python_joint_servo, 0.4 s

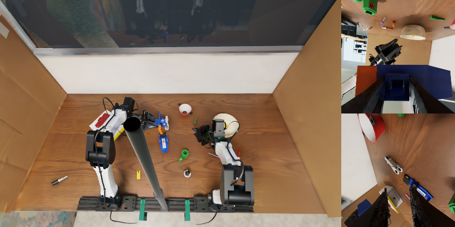R joints -3 84 44 -9 -34 77, 366 -173 137, 57 53 -63, -66 -18 -73, 31. L joints -6 116 89 -54 70 -107, 384 49 200, -5 -94 -34, 99 -1 -12, 27. Camera -91 -44 1017, 55 2 -83, 1 -100 -1
right.servo_j([-0.046, 1.464, 0.768, -0.149, -0.590, 1.340])
right.gripper.move(0.031)
left.servo_j([-0.112, 2.019, 1.561, -0.941, 1.230, -1.863])
left.gripper.move(0.027)

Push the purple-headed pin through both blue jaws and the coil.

right.servo_j([-0.346, 1.557, 0.893, -0.561, -0.487, 1.321])
left.servo_j([-0.112, 2.019, 1.561, -0.941, 1.229, -1.862])
left.gripper.move(0.000)
